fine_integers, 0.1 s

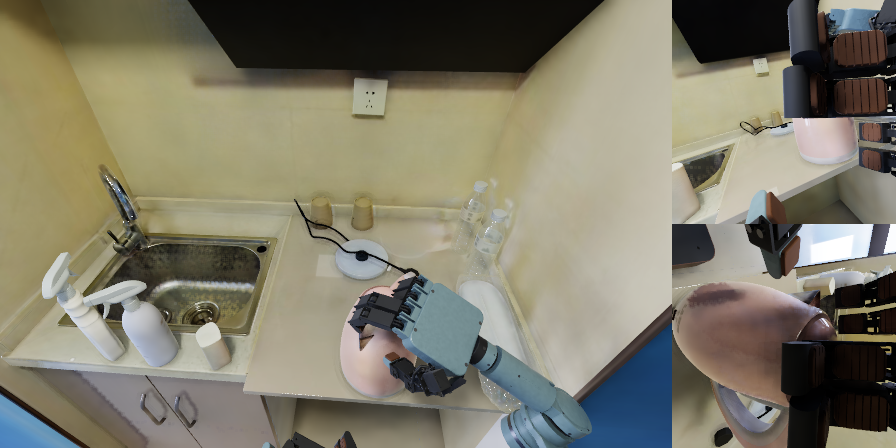R 352 -71 199, 29 37 -88, -71 -54 -46, 56, tips -74 -69 111, -85 -134 118, -64 -150 116, -14 -81 61, 6 -92 53. L 225 60 111, 97 15 -17, 17 -98 8, 93, tips -76 62 115, -96 168 113, -72 181 110, -12 82 60, 8 92 53. Base. Camera 57 1 686, 78 0 -63, 0 -100 0
35225,-7113,19853,-23988,11472,-1443,5578,-7403,-6941,11127,-8453,-13352,11803,-6392,-15044,11596,-1404,-8113,6092,552,-9201,5310,22487,6001,11109,-23481,-2846,-19950,9346,-7573,6248,11499,-9562,16799,11295,-7169,18065,10987,-1202,8194,6003,837,9165,5299,0,0,0

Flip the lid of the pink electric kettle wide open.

35755,-7560,20278,-23988,11472,-1443,5499,-7415,-6884,11170,-8453,-13352,11803,-6326,-14903,11587,-1403,-8101,6064,551,-9184,5263,22499,6002,11117,-23481,-2856,-19946,9642,-7527,6322,11456,-9545,16764,11304,-7148,18019,11000,-1202,8198,6014,837,9156,5271,11,8,2
